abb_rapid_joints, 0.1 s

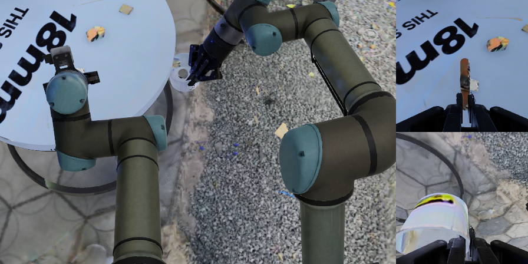R joints 92 -53 74 -93 -53 -114, 641 68 441, -27 59 -76, -93 -37 4, 7. L joints 85 -86 111 -149 -82 173, 630 367 572, 57 9 -82, 10 -99 -4, 10. Camera 2 173 1655, 37 -7 -93, -19 -98 0
T_ROB_R: MoveAbsJ [91.9,-52.8,73.6,-93.4,-53.0,-114.2], vmax, fine, tool0;
T_ROB_R: g_MoveTo 6.7;
T_ROB_L: MoveAbsJ [84.7,-86.1,110.6,-149.5,-81.6,172.9], vmax, fine, tool0;
T_ROB_L: g_MoveTo 9.8;

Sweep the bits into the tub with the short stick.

T_ROB_R: g_MoveTo 0.0;
T_ROB_L: MoveAbsJ [88.0,-86.2,110.7,-149.8,-83.1,174.7], vmax, fine, tool0;
T_ROB_L: g_MoveTo 0.0;
